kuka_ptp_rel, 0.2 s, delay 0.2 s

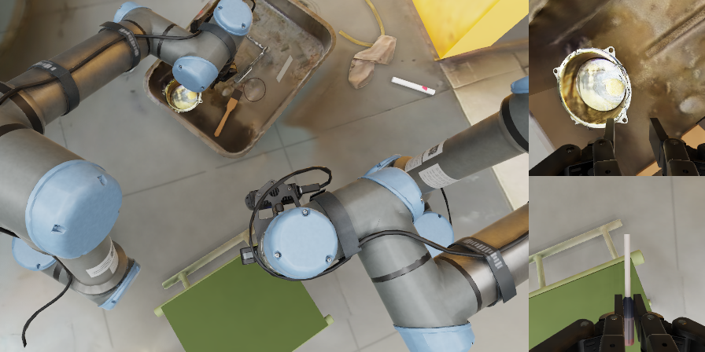R joints 25 -72 -102 -97 89 103, -29 -53 350, 2 -2 -100, 19 -98 2, 11. L joints -120 -106 -102 -68 103 -48, 422 100 121, 1 25 -97, 28 -93 -24, 32. Camera -57 27 1063, 23 -9 -97, -2 -100 9

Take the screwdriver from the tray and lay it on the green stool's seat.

R: PTP_REL {A1 4.39, A2 -1.61, A3 -0.56, A4 3.04, A5 0.26, A6 4.36}
R: GRIP(0.0)
L: GRIP(32.4)
